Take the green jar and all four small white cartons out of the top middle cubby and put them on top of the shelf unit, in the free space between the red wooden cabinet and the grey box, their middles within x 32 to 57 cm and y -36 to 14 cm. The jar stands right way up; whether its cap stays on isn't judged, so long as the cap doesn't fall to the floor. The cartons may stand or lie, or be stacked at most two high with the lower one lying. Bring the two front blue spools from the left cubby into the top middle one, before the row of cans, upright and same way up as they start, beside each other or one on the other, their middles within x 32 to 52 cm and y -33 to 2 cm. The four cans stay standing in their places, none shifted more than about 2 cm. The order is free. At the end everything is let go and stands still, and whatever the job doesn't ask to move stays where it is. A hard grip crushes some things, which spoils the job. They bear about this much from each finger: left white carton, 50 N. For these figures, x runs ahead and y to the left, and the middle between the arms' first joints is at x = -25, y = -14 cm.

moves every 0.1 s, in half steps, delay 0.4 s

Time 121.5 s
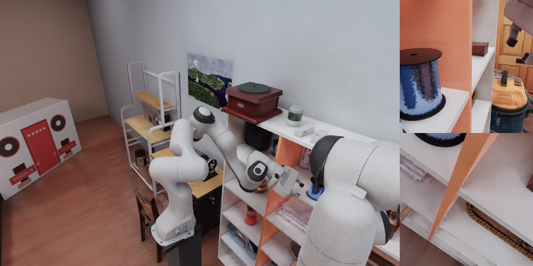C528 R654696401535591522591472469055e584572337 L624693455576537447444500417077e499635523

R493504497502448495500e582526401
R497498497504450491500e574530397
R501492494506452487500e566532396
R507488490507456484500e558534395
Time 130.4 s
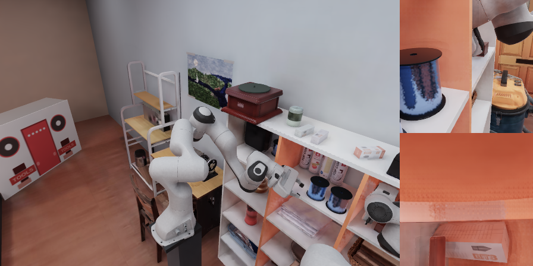C528 R701688437561544566538411525055e648636299 L624693455576537447444500417077e499635523

R569524581503492503500
R560524566504494502500
R555522553
R547524541
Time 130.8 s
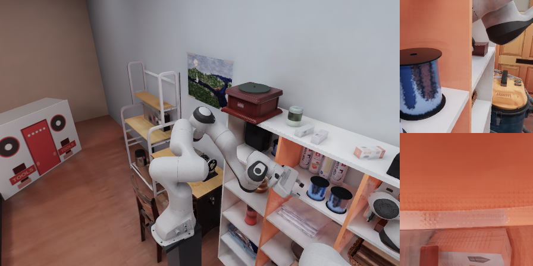C528 R706689443556547568541413527055e650637305 L624693455576537447444500417077e499635523

R542524534
R533524528
R529522524
R521522521
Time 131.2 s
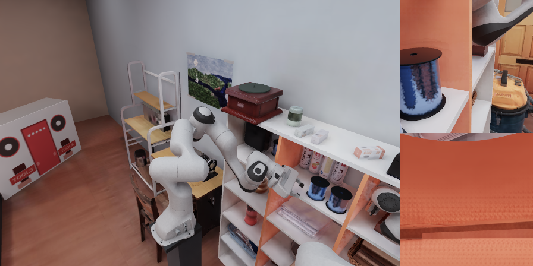C528 R714689451554547570540413527055e652638316 L624693455576537447444500417077e499635523

R518520519
R519520511498504499500
R522520505495510498500
R527520499493514497500
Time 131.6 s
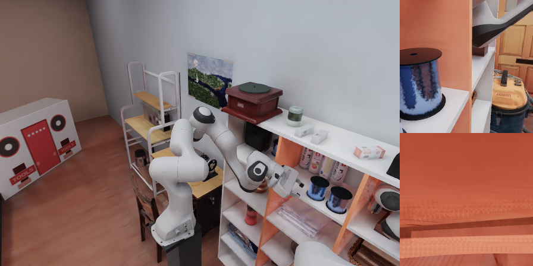C528 R718689453554546570541413527055e653640319 L624693455576537447444500417077e499635523

R528518495491516496500
R528512495492518494500
R528508495492518494500
R529504498493520492500
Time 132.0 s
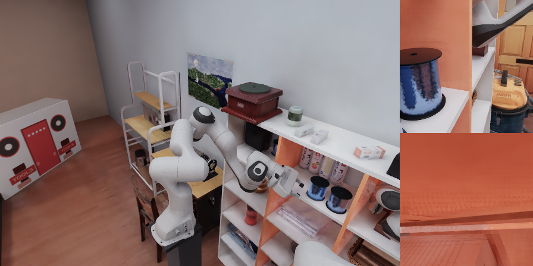C528 R720690453556547568541413527055e653640320 L624693455576537447444500417077e499635523

R526502501493518492500
R521502503494516493500
R513500506496510494500
R507500508498508495500
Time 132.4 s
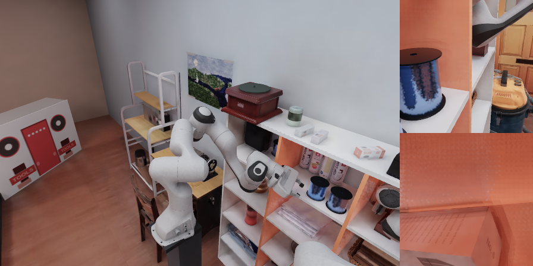C528 R724691450562549561541413527055e653640320 L624693455576537447444500417077e499635523

R502498505500506496500
R497498503500506496500
R490498502502504496500
R485498500501502498500
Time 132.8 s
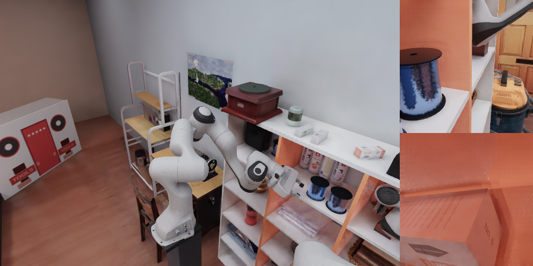C528 R726691450566550557542414528055e653640321 L624693455576537447444500417077e499635523

R485498500
R488498497
R494498495
R496500494
R496500494
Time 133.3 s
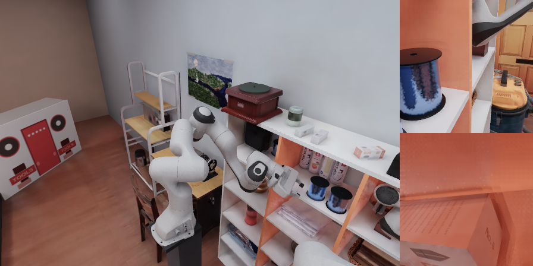C528 R725691450565550557542414528055e653640321 L624693455576537447444500417077e499635523

R496500494
R498500495
R498500495
hold
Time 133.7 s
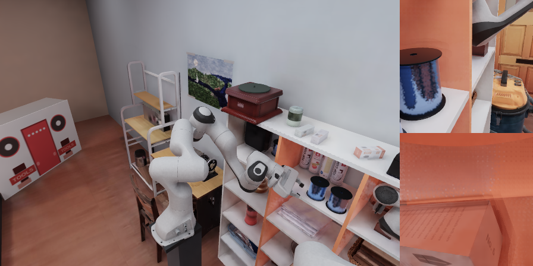C528 R725691451565550557542414528055e653639321 L624693455576537447444500417077e499635523

hold
hold
hold
hold
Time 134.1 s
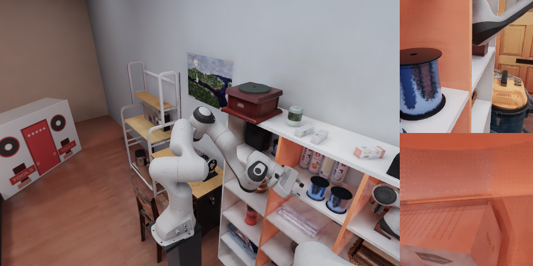C528 R724691450566549556542413527055e652639320 L624693455576537447444500417077e499635523

hold
hold
R491500496502498501500
R482500492
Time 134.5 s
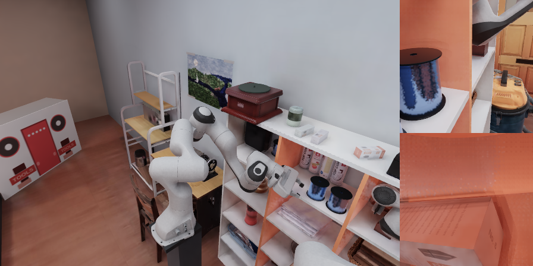C528 R724691449567549556541413527055e652638320 L624693455576537447444500417077e499635523

R473500492505492504500
R468498494507486508500
R468496503512480512500
R470494513515474515500
R476496520514474517500
R483500523514474517500
R496500523510480511500
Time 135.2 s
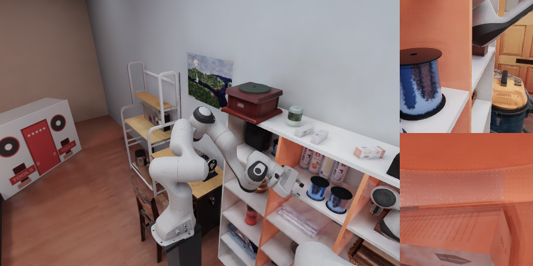C528 R721692449564549559542413527055e652638318 L624693455576537447444500417077e499635523

R506498527509482509500
R509500533509482509500
R510500535509484509500
R515500535508486506500
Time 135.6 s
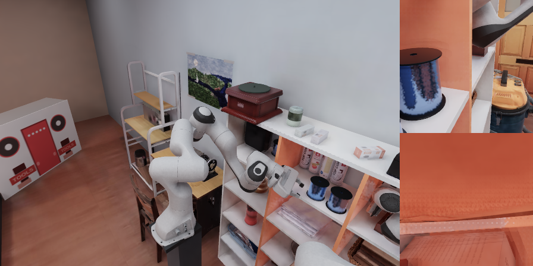C528 R715691450553549569545415527055e652638317 L624693455576537447444500417077e499635523

R519500537509488504500
R519498531507492503500
R519498526506494501500
R517496521504496500500
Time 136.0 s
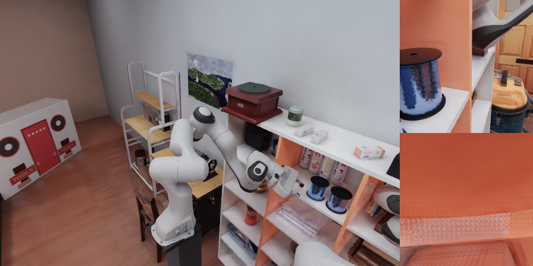C528 R714692451546550574547416527055e652639319 L624693455576537447444500417077e499635523

R514496517504496500500
R515498515504496500500
R515498515504496500500
R513500515
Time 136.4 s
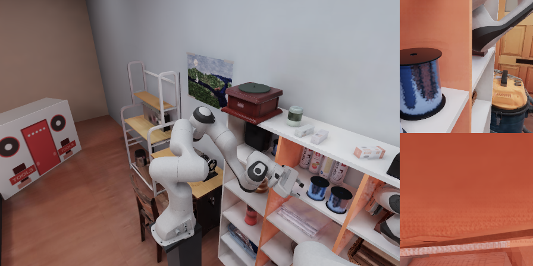C528 R715692453543549576548416527055e653639322 L624693455576537447444500417077e499635523

R510504513
R504506511
R500508504
R500504500
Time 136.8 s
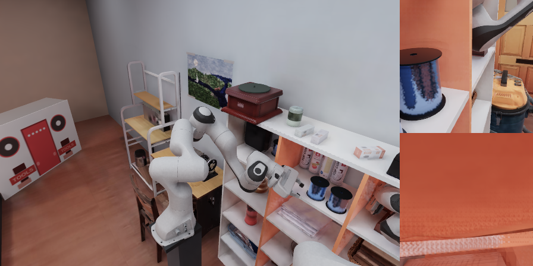C528 R716691454543549576548416526055e653640323 L624693455576537447444500417077e499635523

hold
R501494498
R499490497
R498492499
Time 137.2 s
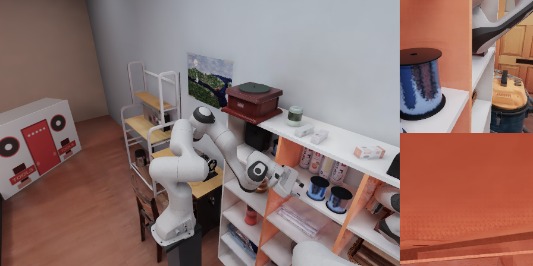C528 R716692456542548577547416527055e653642324 L624693455576537447444500417077e499635523

R499494497
R498498495
R498502495
R498502495
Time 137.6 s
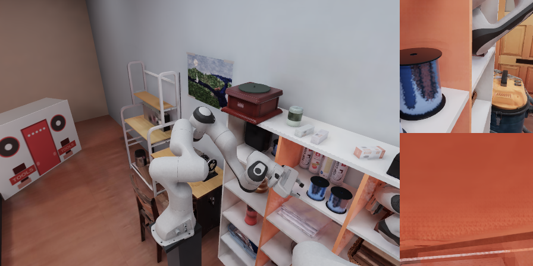C528 R717692456542547578547416526055e653643324 L624693455576537447444500417077e499635523

R498502495
R497502497
R496502498
R496502498
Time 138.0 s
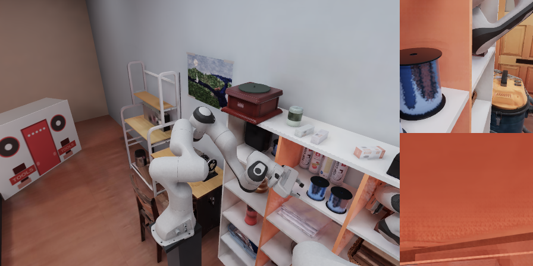C528 R717691456542547578547416526055e653643324 L624693455576537447444500417077e499635523

R496502498
R496502498
hold
hold
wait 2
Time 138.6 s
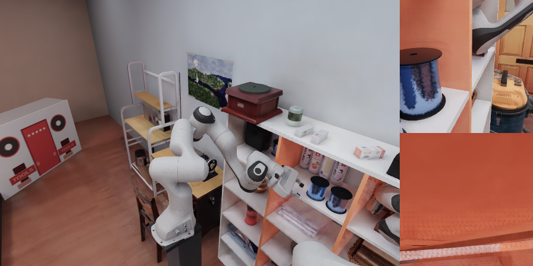C528 R717691456542547578547416526055e653643324 L624693455576537447444500417077e499635523

hold
R503498503
R508498506
R511498509
R513498510
R514500513
R518500514
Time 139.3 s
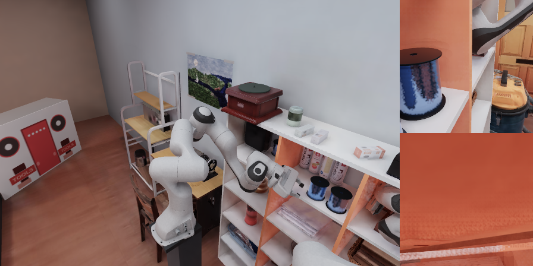C528 R716692455542548577547416526055e653643324 L624693455576537447444500417077e499635523

R519500517
R520502518
R520502520
R520502520
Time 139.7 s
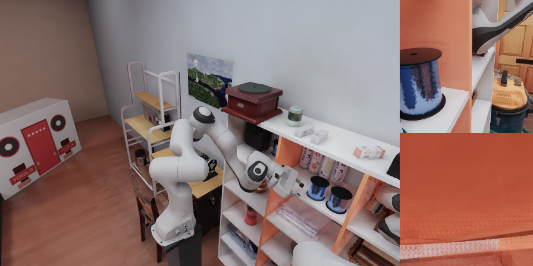C528 R717691455542548577547416527055e653643324 L624693455576537447444500417077e499635523

R520500520
R520498520
R519498517
R517498516
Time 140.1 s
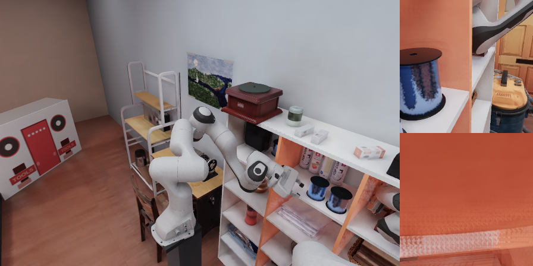C528 R718691456542548577548416527055e653643325 L624693455576537447444500417077e499635523

R516496514
R514496513
R514496513
R514496513
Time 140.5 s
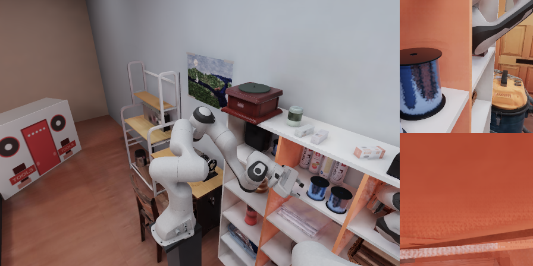C528 R719692457542549577548417527055e653643326 L624693455576537447444500417077e499635523

R513496510
R512496508
R509496504
R507496499
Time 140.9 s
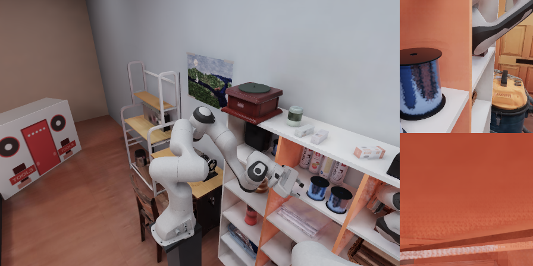C528 R719692457541549577548417527055e653643327 L624693455576537447444500417077e499635523

R500500500500500500500
hold
hold
hold
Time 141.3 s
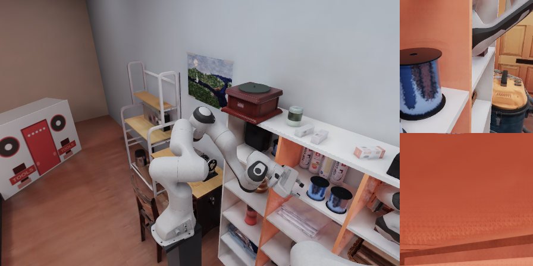C528 R719692459541547578547416526055e653643329 L624693455576537447444500417077e499635523

R502496496498504499500
R503494493495506496500
R505490489495508496500
R507488485494512493500
R510486483494514493500
R511486481494514493500
R512486477494514493500
R514486473494516493500
R518484471494516493500
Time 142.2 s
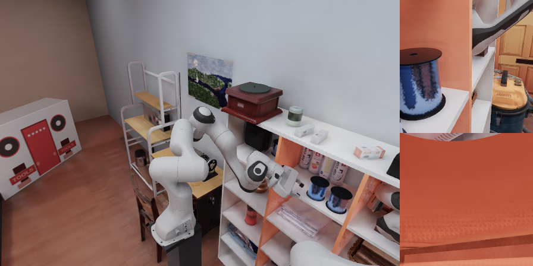C528 R720692459543548577546415527055e653643329 L624693455576537447444500417077e499635523

R518484469496518494500
R522486466496518494500
R525486463496518494500
R526486461496520494500
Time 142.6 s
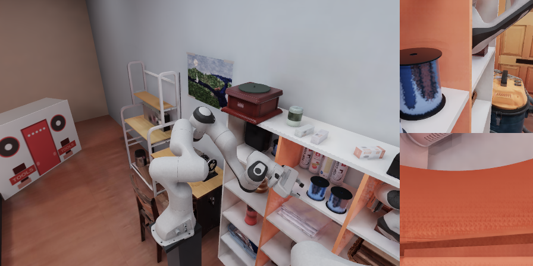C528 R720692459546549574544415529055e653642329 L624693455576537447444500417077e499635523

R530486458496520494500
R532488457497522492500
R535488456497522492500
R537488455497522492500
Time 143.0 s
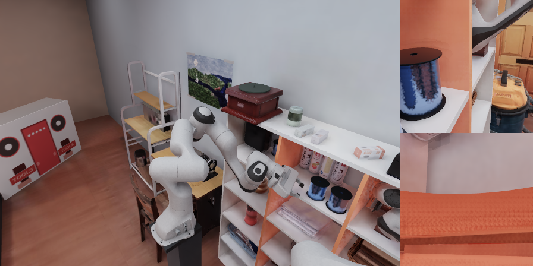C528 R720692459549549572543415529055e653642328 L624693455576537447444500417077e499635523

R539490456497522492500
R537490457497520492500
R536488459498518495500
R529488456500518496500
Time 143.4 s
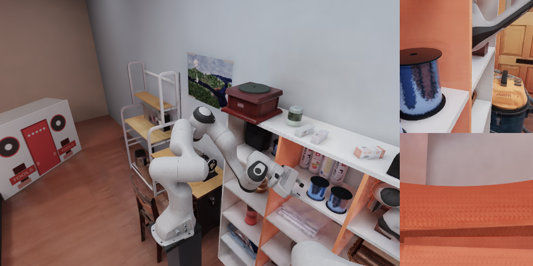C528 R721692458553550569542414530055e653641327 L624693455576537447444500417077e499635523

R523486453502516496500
R523486453502516496500
R513486456502514496500
R503484460502512496500
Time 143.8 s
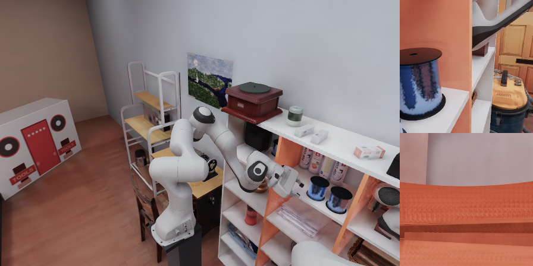C528 R721693457555550567541414531055e653641327 L624693455576537447444500417077e499635523

R492484464502510496500
R485484469502508496500
R481484474502506496500
R481486478
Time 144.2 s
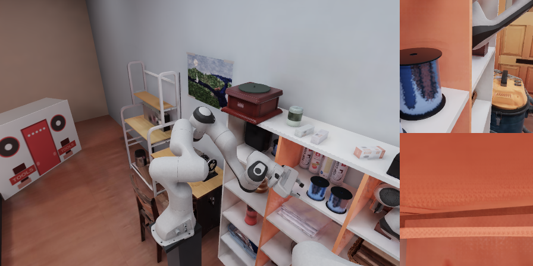C528 R723693455558550565542414530055e653640326 L624693455576537447444500417077e499635523

R480486480
R482486481
R482486481
R481490483
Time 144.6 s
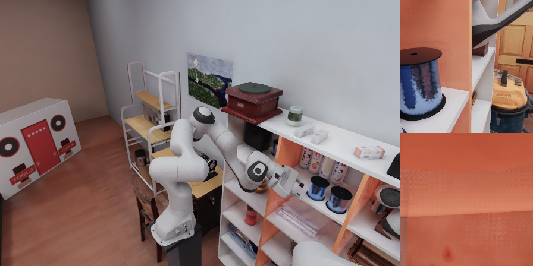C528 R724692453559550563542414529055e653639324 L624693455576537447444500417077e499635523

R480494491
R481502498
R484504506
R490506509
